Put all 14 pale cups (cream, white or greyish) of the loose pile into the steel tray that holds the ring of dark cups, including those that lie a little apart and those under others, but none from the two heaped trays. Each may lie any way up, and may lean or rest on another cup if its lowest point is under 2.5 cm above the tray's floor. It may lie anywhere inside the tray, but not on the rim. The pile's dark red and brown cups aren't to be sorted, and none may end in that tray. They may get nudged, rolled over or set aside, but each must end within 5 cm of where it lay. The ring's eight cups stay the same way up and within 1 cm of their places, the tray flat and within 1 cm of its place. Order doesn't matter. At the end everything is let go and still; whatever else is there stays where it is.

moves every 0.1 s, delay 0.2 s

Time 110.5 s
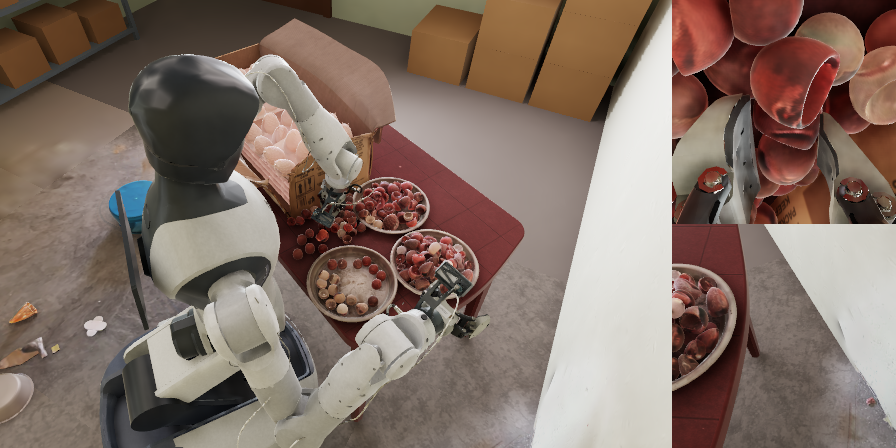C549 R574707381576526559561503420126e483754331 L495774506481597512412477541028e464646499

L496503499
L496503500
L496503500
L496503499
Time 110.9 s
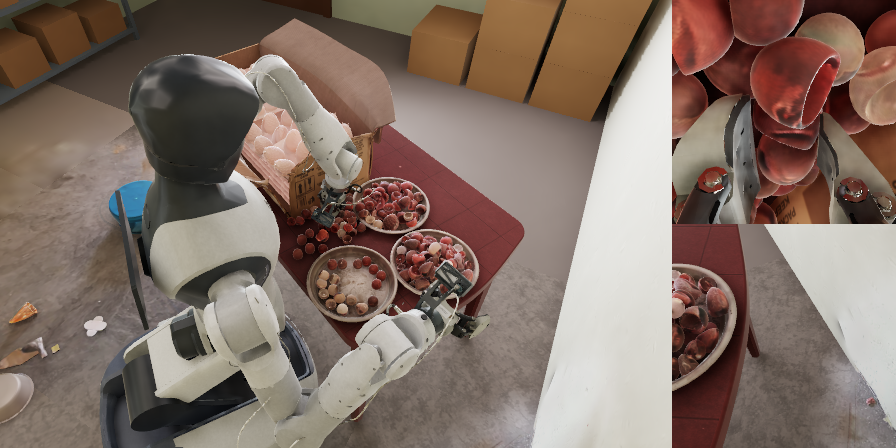C549 R574707381576526559561503420126e483754331 L495774506481597513412477541028e463646498

L496503499
L496503500
L496503500
L496503499
L496503499
L497497499
L499491498
L503476496
L508464495
L509466496e491478480
L507475497e495483478
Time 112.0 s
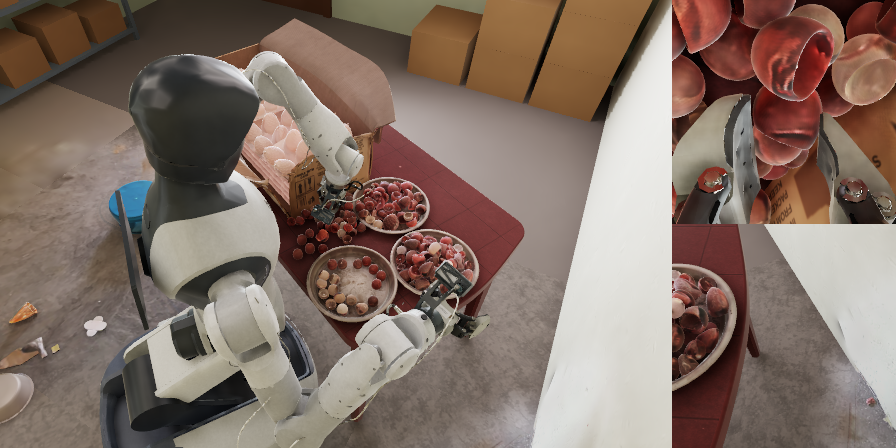C549 R574707381576526559561503420126e483754331 L495766505479597513412476541028e461642496

L503487501
L501496501
hold
hold
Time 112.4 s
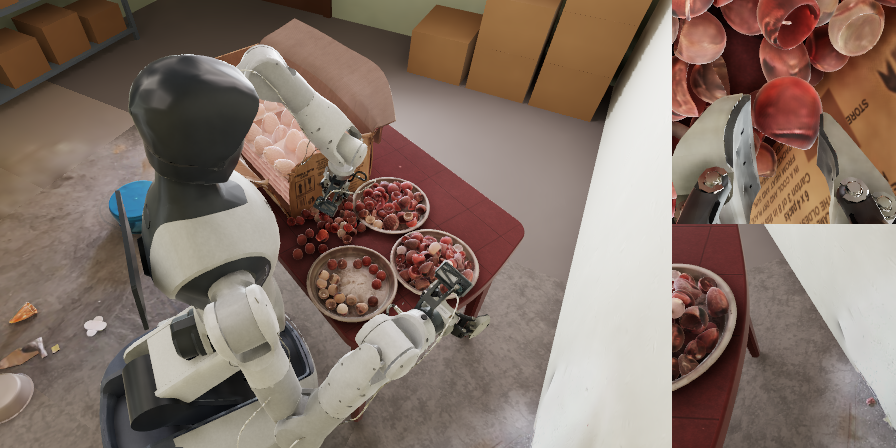C549 R574707381576526559561503420126e483754331 L497759504480597512412477541028e459637492

hold
hold
hold
hold
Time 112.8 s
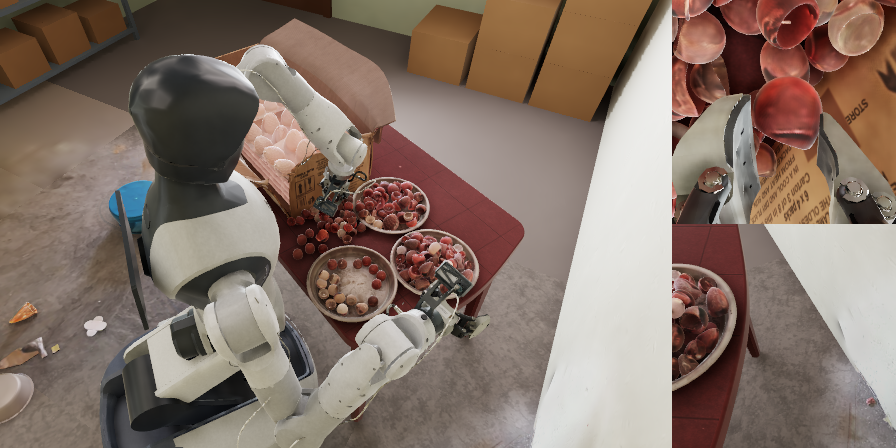C549 R574707381576526559561503420126e483754331 L497759504480597512412477541028e460638491

L507503500
L515506500
L514515500
L510522499e517516489
L504522498e515514487
L501517501
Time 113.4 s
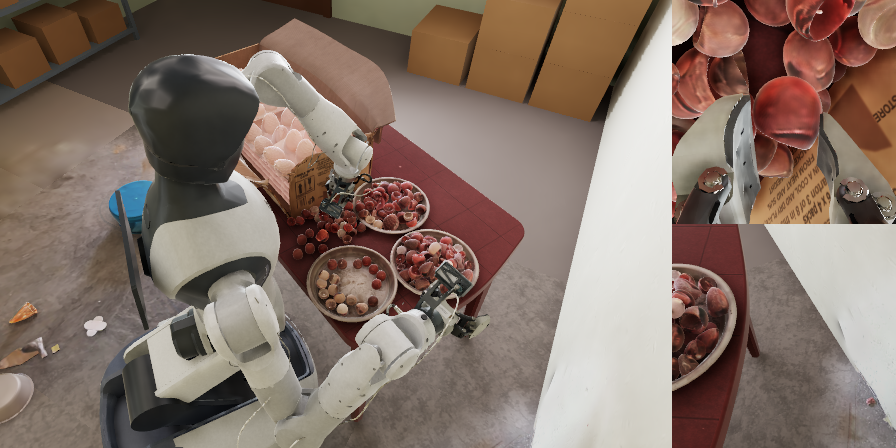C549 R574707381576526559561503420126e483754331 L502764504480597512412477541028e463641491

L500512502500500500514
L501508500500500500508
L501504500500500500505
L501502500e502501495
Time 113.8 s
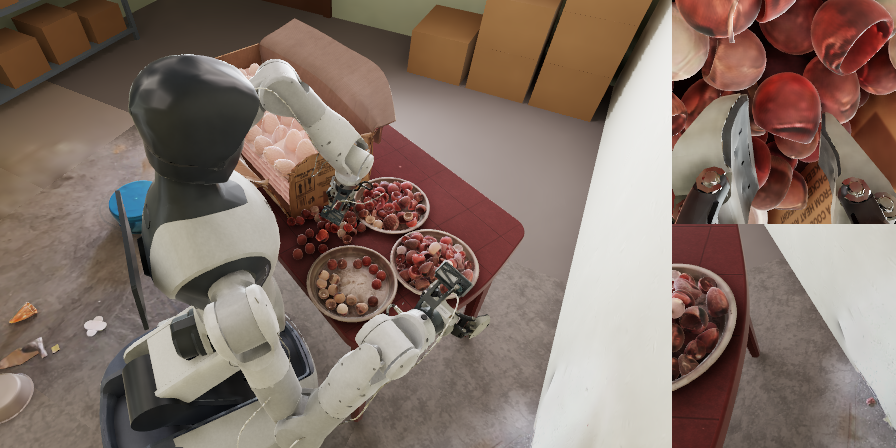C549 R574707381576526559561503420126e483754331 L502769504480597512412476541035e467645488

Le502501495
hold
hold
hold
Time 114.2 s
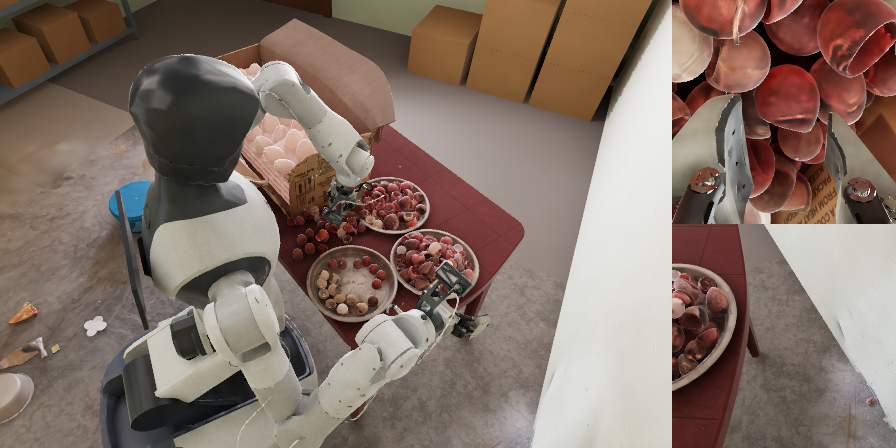C549 R574707381576526559561503420126e483754331 L502770504480597513412476541035e468645487

hold
L500499500
L499497500
L499491500501498499500
L500487500501497499500
L499481500505489498500
L496478499507481497500e493484475
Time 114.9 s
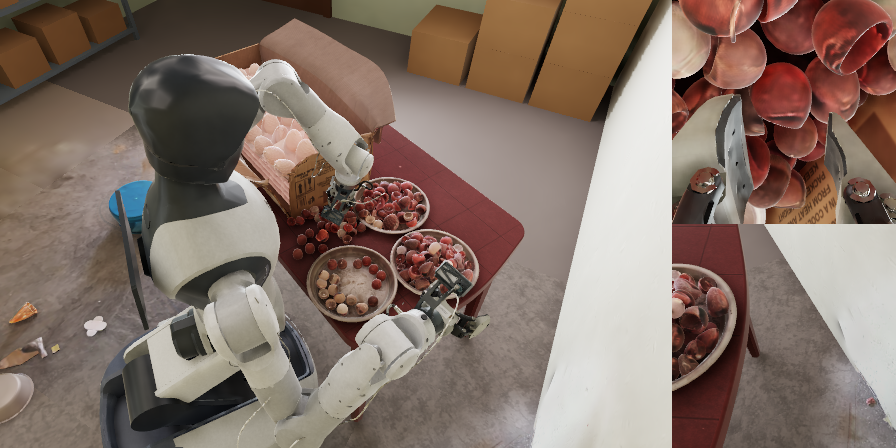C549 R574707381576526559561503420126e483754331 L502767504480597513411476539035e466643485

L490479497510477496500e492482466
L484481497513474496500
L480488494513473496500
L481494495514472496500
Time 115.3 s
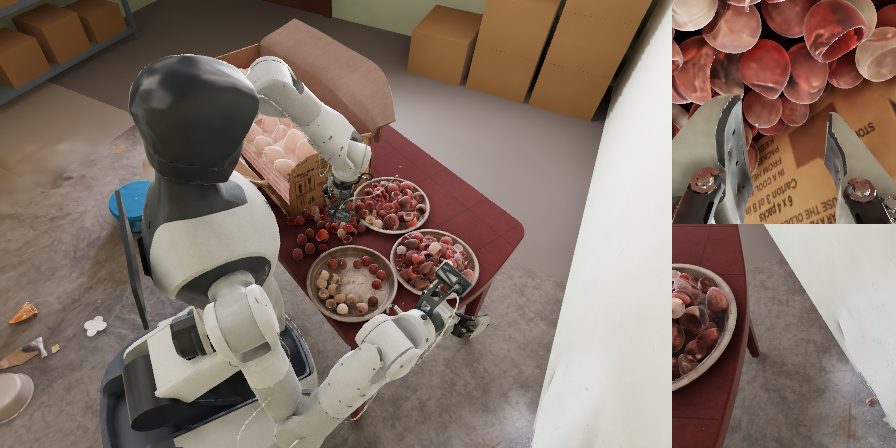C549 R574707381576526559561503420126e483754331 L498760501480597517402479502035e464638474

L484498498514472497500e498500478
L488500500513474497500e499500492
L492502495508478496500
L495502498508483497500
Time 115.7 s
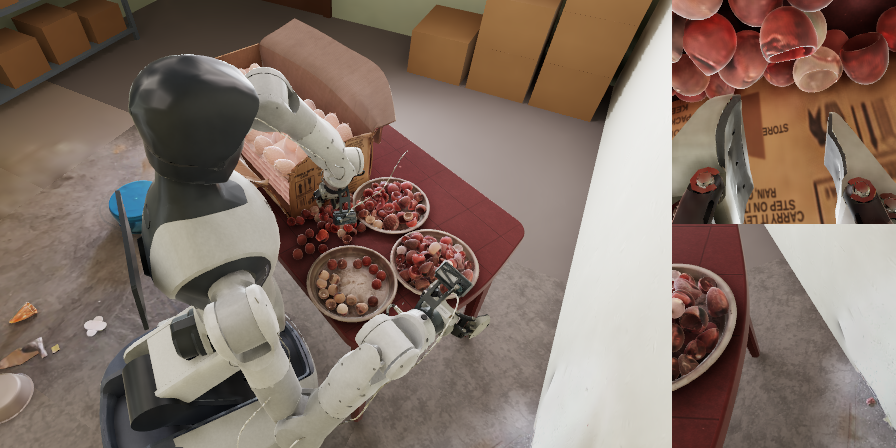C549 R574707381576526559561503420126e483754331 L491758499476594525410489457035e463637462

L498499502505491499500e501500502
L500499502e500497511
L502500498
hold
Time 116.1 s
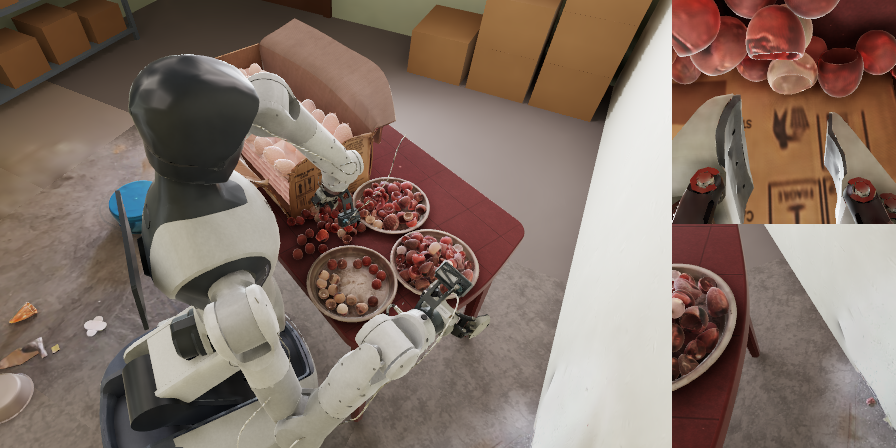C549 R574707381576526559561503420126e483754331 L490759499474593528418494443035e463638459

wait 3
L496505505
L492511511
L487517513e505503532
L487520513e505504540
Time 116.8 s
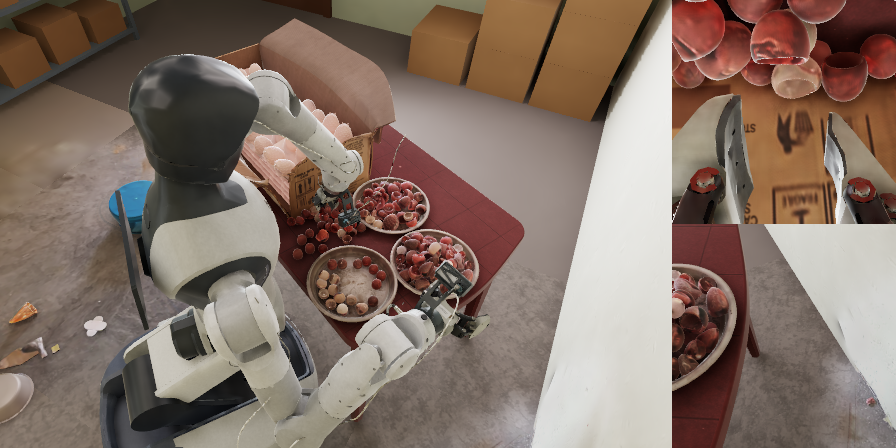C549 R574707381576526559561503420126e483754331 L489761500475593528417495444035e464638464

L489521506
L491519504
L494515504e504508522
L495512504e502506525
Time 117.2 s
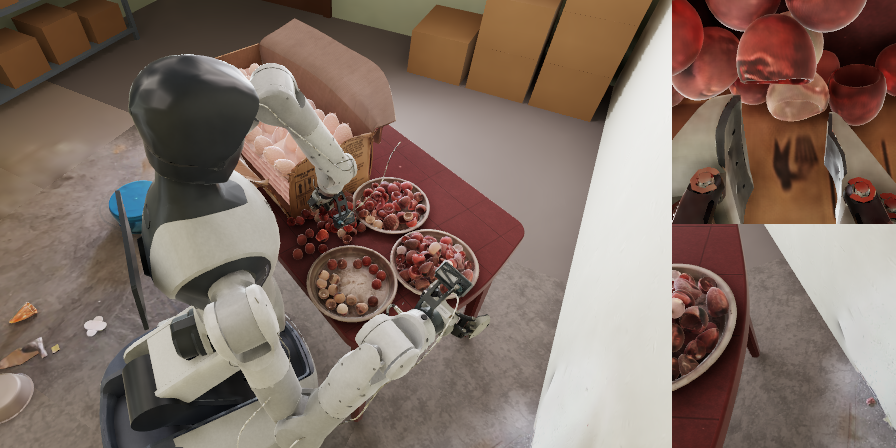C549 R574707381576526559561503420126e483754331 L485768504475593528418495444035e466640474

L497509499
L498506499
L499503500
L499503500e500501507
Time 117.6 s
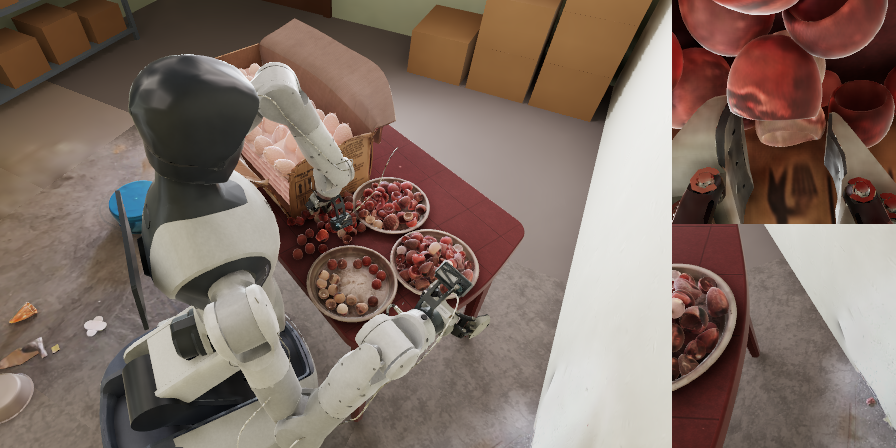C549 R574707381576526559561503420126e483754331 L484772506474592528418494443035e467642480

L499503500e500501507
L499503499
L499503500
L499503500
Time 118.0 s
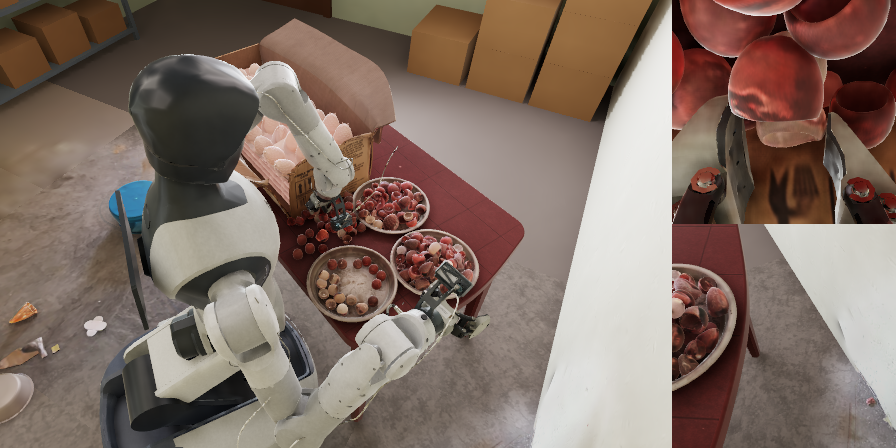C549 R574707381576526559561503420126e483754331 L484772506474592528418494443034e467642481

L499503500
L499503500
L499503500
L499503500
L499503500
L499502500
L499502500
L499502499500500500475
L499501499500500500475
L500501500500500500480
L500500500500500500480
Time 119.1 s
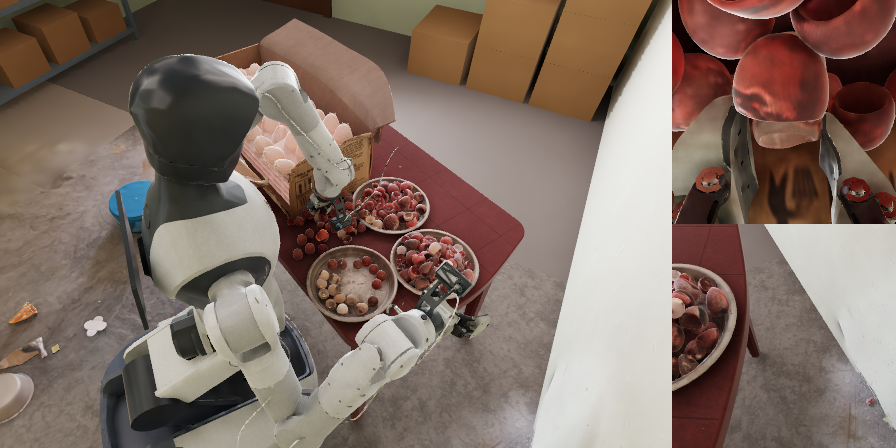C549 R574707381576526559561503420126e483754331 L484772506475593528418495443030e467642481

L499500500500500500480
L499500500
L501495498
L502490497
L507478493
L509469490
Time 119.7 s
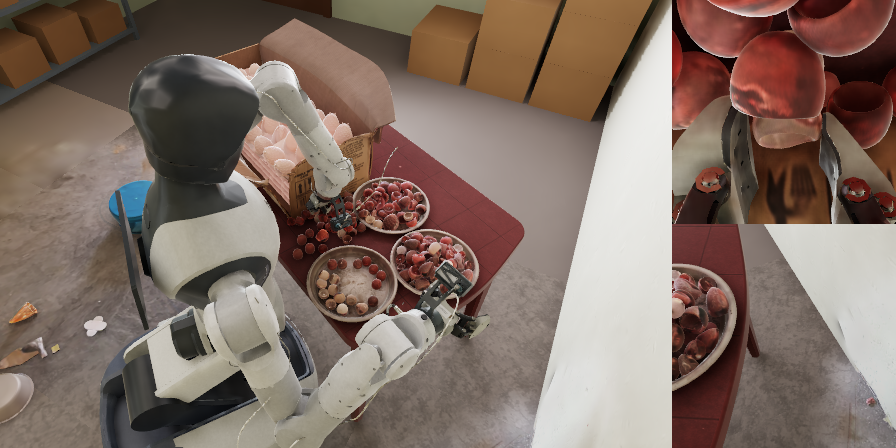C549 R574707381576526559561503420126e483754331 L484770505474593528418494443030e466641480

L510471492e485483503
L507478494e487488507
L504489495
L502496498
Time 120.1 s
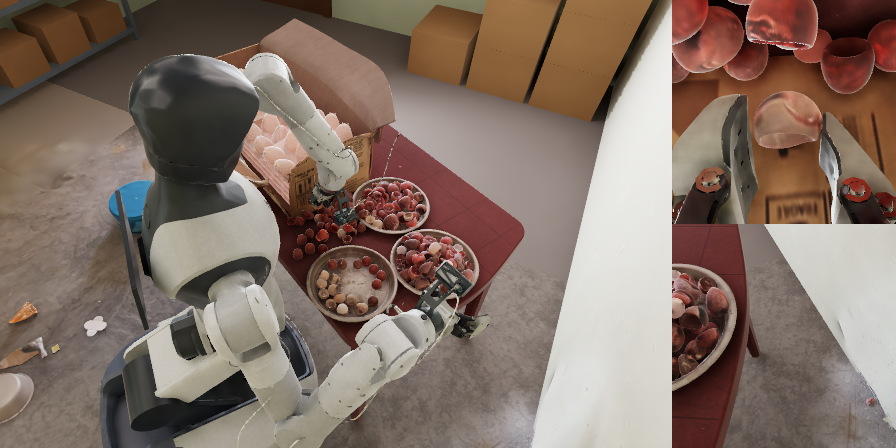C549 R574707381576526559561503420126e483754331 L487760502474592528418495443030e462636480

hold
hold
L504497489498502499490
L508496478496504497490
L515495458494505496490
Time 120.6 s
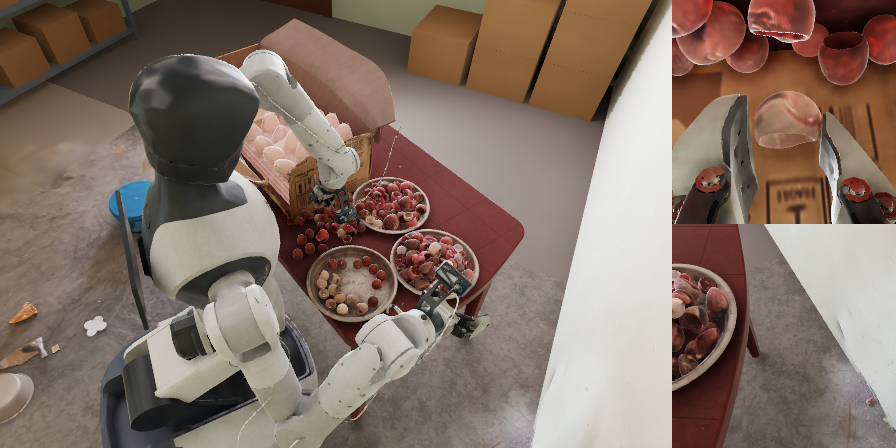C549 R574707381576526559561503420126e483754331 L488759500475593528417494444030e461635479

L519495443494506496490
L523497435493508495490e503502494
L524499434493509495490e506506500
L524501430491509495490
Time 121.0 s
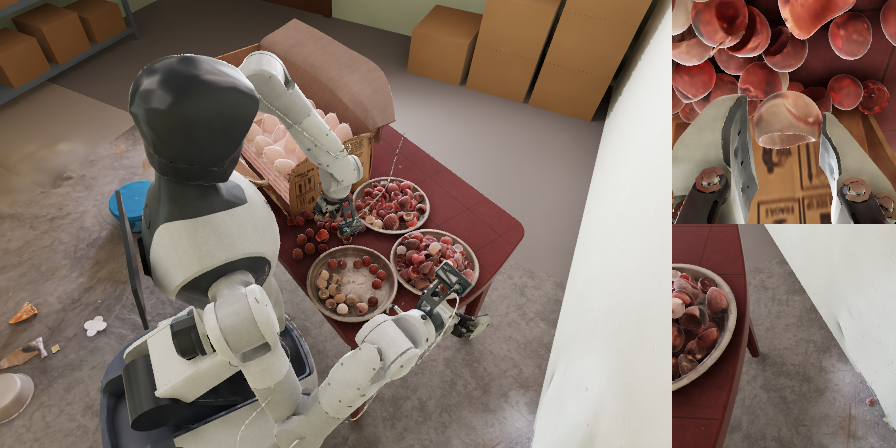C549 R574707381576526559561503420126e483754331 L495757480483596522412495452030e461634475

L524502430491509495490
L523503432492508495490
L522503433492508495490e516519499
L518512444492508495490e519525506
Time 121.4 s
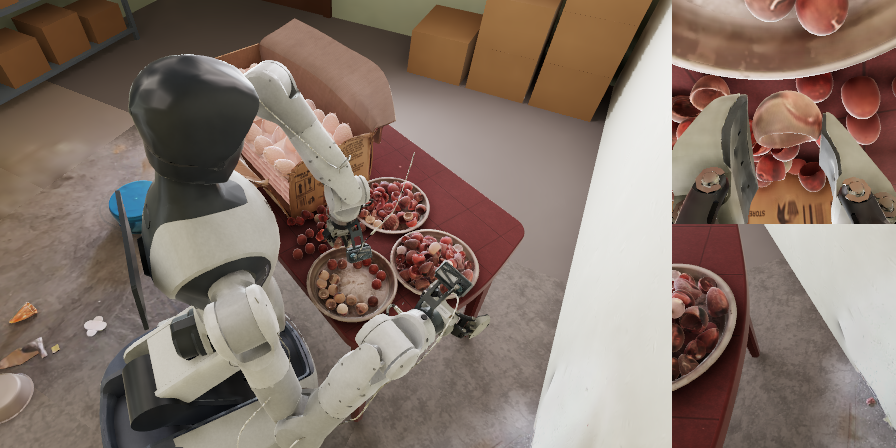C549 R574707381576526559561503420126e483754331 L504758452492599511407496463030e464638472

L514521452491506496490
L507527472494505498490
L503529487496504498490e515527509
L501523497498502499514e513524515
